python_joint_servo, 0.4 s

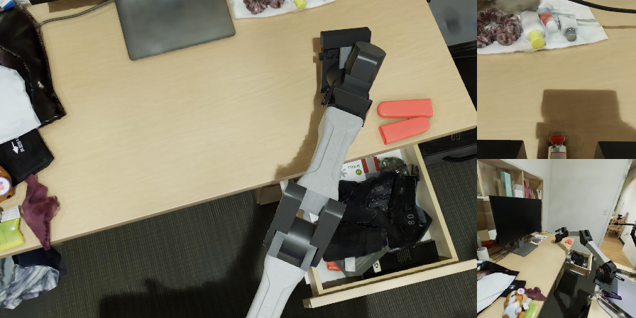R joints -27 159 138 -19 -23 -19, 618 -259 15, 80 3 -59, 4 -100 0, 14. Camera 144 -25 999, 28 -2 -96, -7 -100 0
arm.servo_j([-0.478, 2.769, 2.403, -0.340, -0.409, -0.332])
arm.gripper.move(0.014)

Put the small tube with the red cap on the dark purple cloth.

arm.servo_j([-0.480, 2.730, 2.379, -0.309, -0.414, -0.330])
arm.gripper.move(0.000)
